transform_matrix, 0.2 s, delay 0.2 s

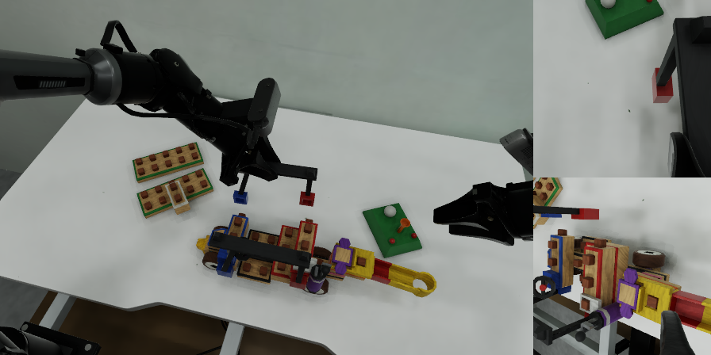R 288 -233 226, 14 63 -76, 8 -78 -63, 36. L 337 37 212, 2 -66 -75, -100 -2 -1, 21. Camera 21 -22 643, 56 12 -82, 21 -98 0
right matrix: 0.987 0.081 0.137 0.288 -0.024 -0.776 0.630 -0.233 0.158 -0.625 -0.764 0.226; gripper: 0.036
left matrix: 0.005 -1.000 0.024 0.337 -0.749 -0.020 -0.663 0.037 0.663 -0.014 -0.749 0.212; gripper: 0.021

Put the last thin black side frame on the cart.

left matrix: -0.015 -1.000 0.002 0.327 -0.762 0.011 -0.647 0.029 0.647 -0.011 -0.763 0.198; gripper: 0.000
